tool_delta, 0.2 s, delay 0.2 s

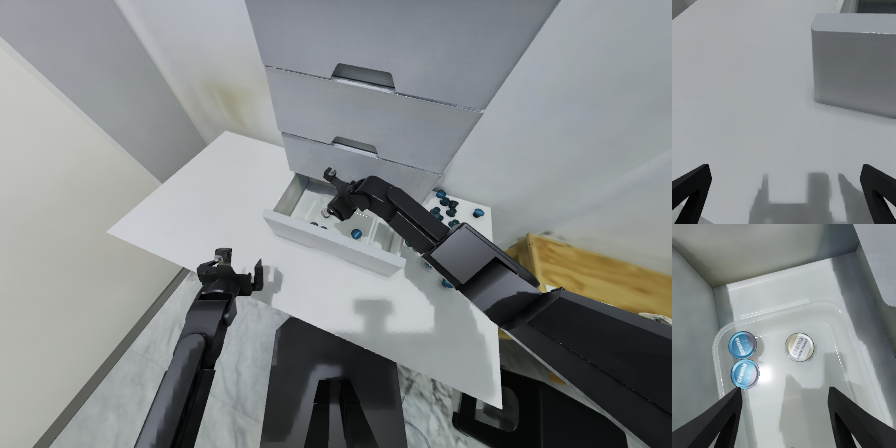R 11 489 363, -48 80 35, 57 -2 82, 57. L -252 513 178, -9 54 84, 99 15 1, 99. Base. Camera 655, 2 86 51, 100 -3 0

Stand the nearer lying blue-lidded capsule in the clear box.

R431515415493488515502 L500500500500500500500 B500500500
